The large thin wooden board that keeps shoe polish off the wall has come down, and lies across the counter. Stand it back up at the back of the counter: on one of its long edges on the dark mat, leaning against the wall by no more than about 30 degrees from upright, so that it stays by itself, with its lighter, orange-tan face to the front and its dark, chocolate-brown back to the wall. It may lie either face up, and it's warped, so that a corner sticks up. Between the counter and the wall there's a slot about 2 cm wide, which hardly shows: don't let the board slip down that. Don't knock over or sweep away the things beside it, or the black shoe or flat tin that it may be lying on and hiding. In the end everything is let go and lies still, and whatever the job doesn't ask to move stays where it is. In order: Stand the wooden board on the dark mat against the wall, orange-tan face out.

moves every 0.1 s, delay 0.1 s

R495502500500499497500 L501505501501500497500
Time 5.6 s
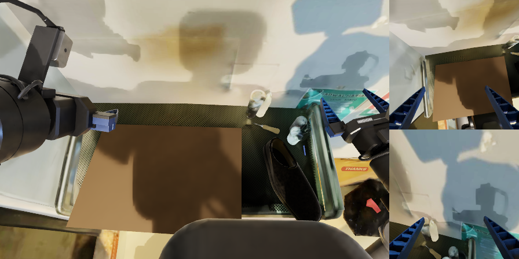C567 R583628326478525594597499522101e575655218 L451602305511582556599498483101e389556230

R491505499501498494500 L503510502501500494500
R481509498502495489494e507499478 L505522504502501489494
R474514498502493486494e511497472 L507530506503501484494
R469519496501491483489 L508536504502501482491
R467518496501491482492 L509536505503501481494
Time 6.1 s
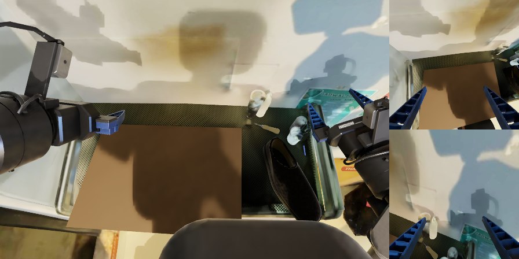C567 R574632325475526593593479531093e577655211 L454612307529574561596479480094e383567226

R466516494502491482489e505497479 L508537505503501481491
R465516493503491483493e508495477 L508538504502501481493
R465519489503490483489 L508538503502501482490
R463518487503489484493 L508538502502501482493
R463518485504488485489 L507538500501500481491
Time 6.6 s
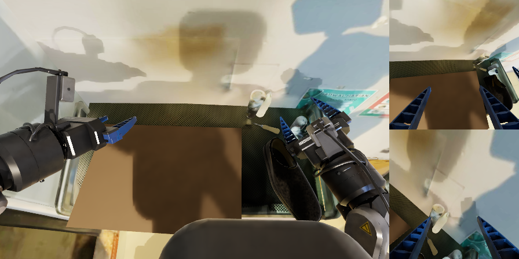C567 R557640321468528591575449542076e578653201 L460629311554554565582450474079e379585218

R461517482504488485493e509491476 L506538498501499481493
R461518479504487486489e513488475 L505537493501497481490e501532487
R459517476505485486492 L506536490501497481493e500507503
R461518474505486488500 L505534484500495481491
R461518472505486488500 L502536478499495483493
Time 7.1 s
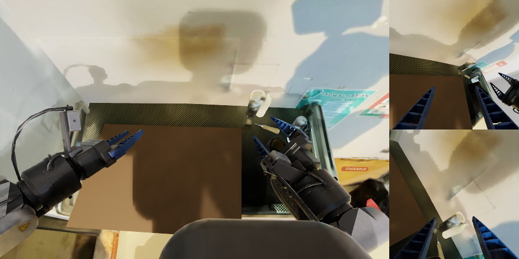C567 R537647311455528585547427550062e582648191 L463646308565530570562426474065e379596213

R462518470506485489500 L503532472497493482490e503526490
R462516469506484491500 L503530468497492483493
R464518467506483492500 L501527461496490484491
R465516467508483494500 L499526455494489485494
R468516466508483496500 L498523450494488486491
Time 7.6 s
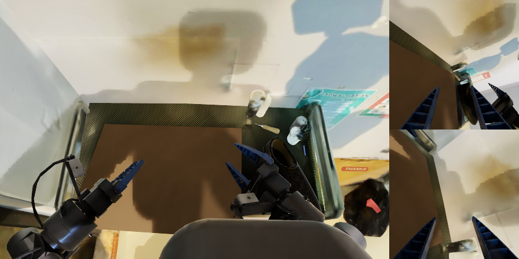C567 R518653296436525573520414546062e594639188 L464659290560513579539409485051e382607204

R470516465508482498500 L497522448493488486493
R474514466509482500500 L495522445492487487490
R477513467509482501500 L493522444492487487493
R480512467510482502500 L490525445492488487500
R482510467510482503500 L487528447493489488500
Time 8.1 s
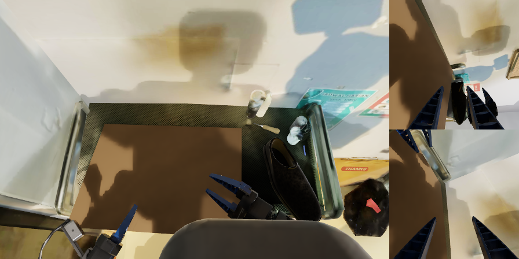C567 R504659277415509552510406533062e614626209 L460671261542509590515401503039e391614187

R482509468510482504500 L479533456496491490500
R483508470510483505500 L472537464498494493500
R486507474509485504500 L469536481501498497500e506524511
R487506478508487504500 L470533493503501499500e503526520
R491504485505491503500 L479522500504502500500
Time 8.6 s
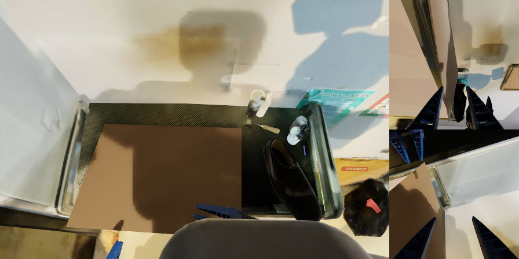C567 R498662264404496529511403522062e615624225 L446687248536505593505400504039e396622184

R494503491503495502500 L488514499
R497501496502498501500 L496506499
R499501498 L500502500
hold
hold
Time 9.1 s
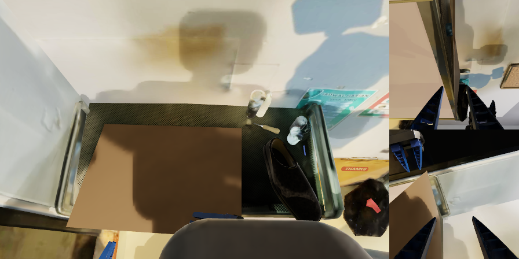C567 R496662261403493525512403519062e613626228 L443690248537504593505400502039e396627189

L503500507
L506499514
L510497524
L512497532e493504523
L513496533e493505526
L515496530
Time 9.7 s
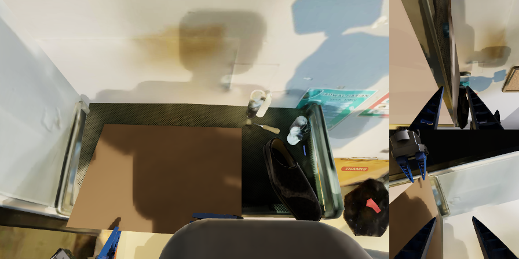C567 R496662261403493525512403519062e613626228 L448690261536504593505400502039e394628194

L510497521
L505498514
L502500507500500501462
L501499503501500501462e498501507
L500499501501500500477e498501506
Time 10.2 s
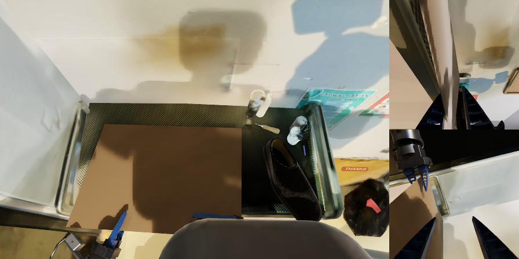C567 R496662261403493525512403519062e613626228 L451689267536504593505400502005e393629199

hold
L500498501
L500497501
L500497501
L502491505499499501498
L504485509497497502498
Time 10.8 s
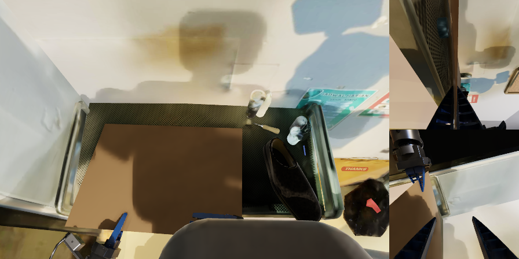C567 R496662261403493525512403519062e613626228 L451689267536506593507400504003e392627200

L508470518493494503498
L513459526489492505498
L511448523489494502499
L507446515491495499499
L504461509494496499499
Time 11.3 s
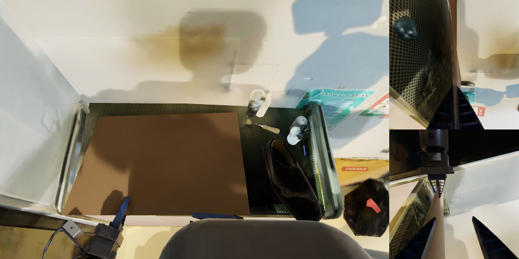C567 R496662261403493525512403519062e613626228 L455670276525526593512403523003e386615199

L503475506497498499499
L501488503
L501494502
L500497502
L500497502
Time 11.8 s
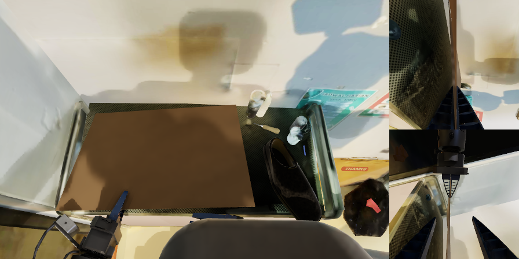C567 R496662261403493525512403519062e612627226 L456665277524529593511404527003e383609200

L500497502
L500496502
L500496502
L500497502
L500497502
L500497501
L500497501
L500497502
L500497502
R499502505499504499494 L500497502
R498504510499508498494 L500497502
R497506516497515497490 L500497502
R497508521496520496493 L501497501
R497508521496521497490 L501498501
R498508521496520498493
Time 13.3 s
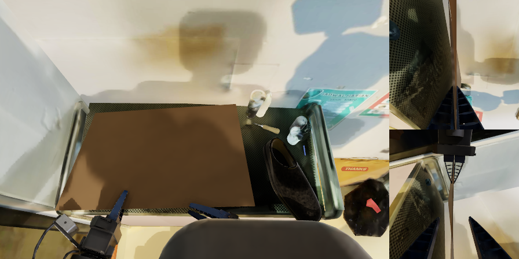C567 R495666270413501549509402518047e609633214 L456664277524528593511404526003e383609200

R499506516496515499490
R500504511497510499493
R501502506499505500461
R501500502499502501464
R501500500499501500479
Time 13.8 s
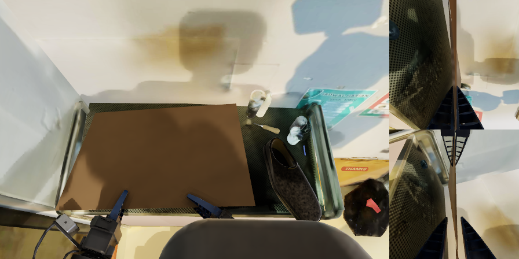C567 R494668275422504562511403520003e601640200 L456664278524528593511404526003e383610200

hold
hold
hold
R500502500 L500499500500500500539
L500499500500500500539
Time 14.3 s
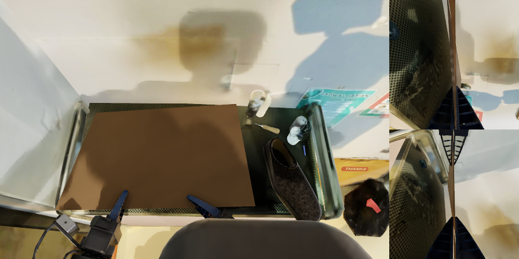C567 R494668275422505563511403521003e601640199 L456664278524528593511404526013e383610200

L500501500499500500528
R500496501 L499503499499500500508
R500495502 L499504498
R500496501 L499505497
R500497501 L499505497
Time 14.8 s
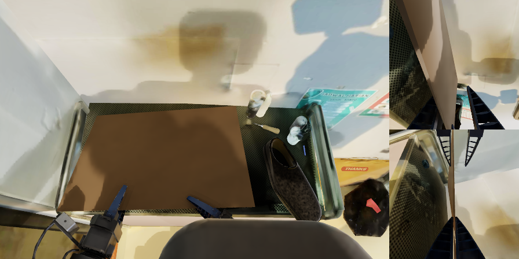C567 R494669275422505563511403522003e601640199 L456663278524526594510404525040e383609199

R500498501 L496503488
R500498501 L494500480
R500498501 L490500465497500501500
R500498501 L486497456
R504491502498498501498 L480508458498501501500
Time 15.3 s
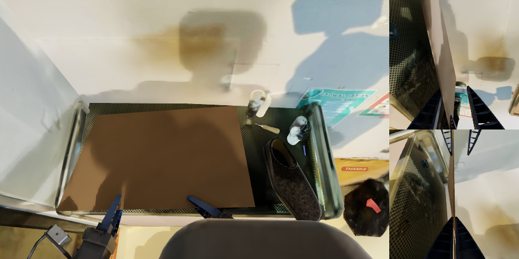C567 R494669275422505563511403521003e602638199 L453658268524525594509403523040e383604198

R507484504495497502498 L475517465499502501500
R515469508490494503498 L479516475499502501500
R521457510485492504498 L486513483
R522448516484492503498 L493509491
R519447519483492503498 L497506494
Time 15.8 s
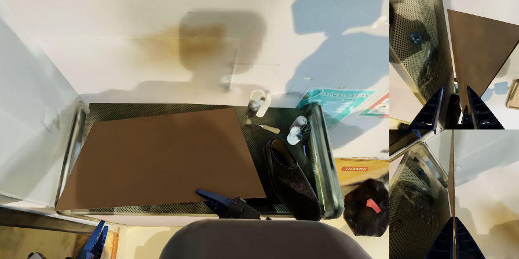C567 R502654278415515551513412547003e612628206 L445663258526523594509403521040e382598197

R515447526483495503498 L498505496
R510448532483496501498 L498505496
R506448538483498501499 L499505496
R502449542484499499498e501483558 L499505496
R497455544484500498498 L498505496
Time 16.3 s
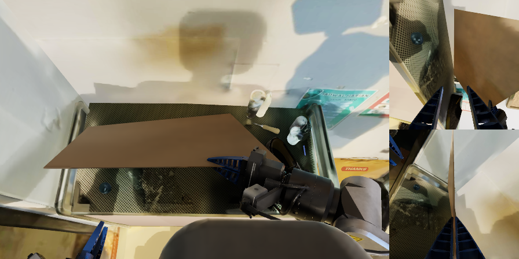C567 R506631293412530537512438578003e618615226 L445663258526523594509403521040e382598197

R493459545484501497498 L498505496
R489466543483502496498 L499505496
R486471541483502496498 L499505496
R483478539482502495498 L498505496
R481483538481503494498 L498505496
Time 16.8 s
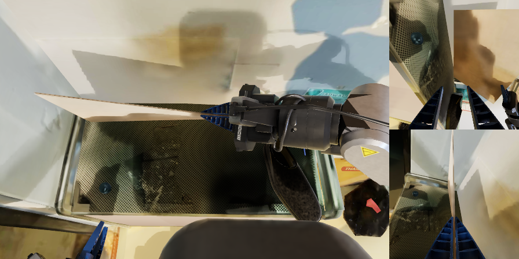C567 R501619314417549526511469594003e607606256 L445663258526523594509403522040e382598197

R480486537481503494499 L499505496
R479488536481503494499e450478544 L499505496
R481490532483503495499e451477536 L498505496
R482490527485503496498 L498505496
R488492519490502497499 L499505496
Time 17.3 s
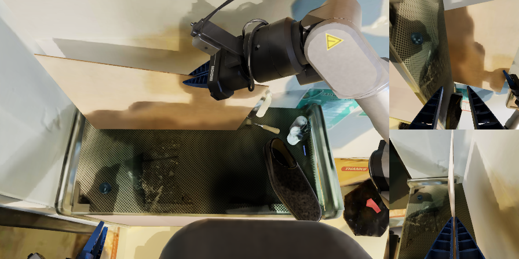C567 R492616330425565511515500599003e586596276 L445663258526523594509403522040e382598197

R492493512494501498498 L499505496
R496496505497501499498 L498505496
R498497502e499492501 L498505496
R500498501e502494500 L499505496
R502497502 L499505496
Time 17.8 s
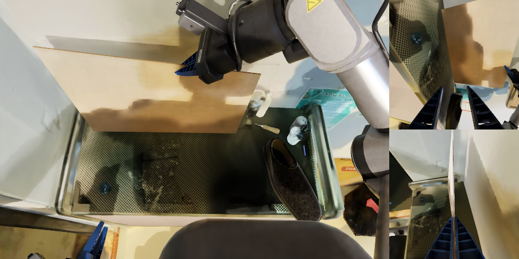C567 R489615333426567508515505599003e578591280 L445663258526523594509403522040e382598197

R501497502 L498505496
R501497501 L498505496
R501498501 L499505496
R501498501 L499505496
R501498501 L498505496
R501498501 L498505496
R501498501 L499505496
R501498501 L499505496
L498505496
L498505496
L499505496
R499503502 L499505496
R498508504 L498505496
R498514505 L498505496
R497518504499500499498 L499505496
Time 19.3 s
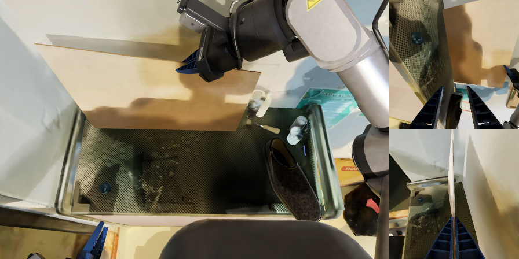C567 R489616335426566509516504599003e578591280 L445663258526523594509403522040e382598197

R498515502e499499500 L499505496
R498511500e501498500 L498505496
R501505501500500499514 L498505496
R501502500500500500513 L499505496
R500501499500500500509 L499505496
